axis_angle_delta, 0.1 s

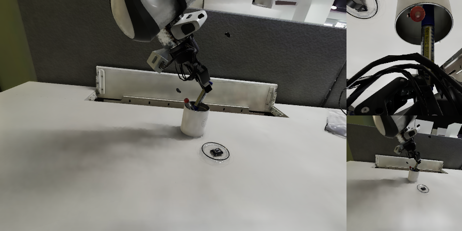R 618 83 157, 12 -63 -76, 98 21 -3, 19. Camera 100 223 311, 89 -8 -45, -4 -99 11

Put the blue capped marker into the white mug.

position: 1.0 0.3 -2.9; rotation: 0.39 -0.91 -0.15 1.2; gripper: 0.0
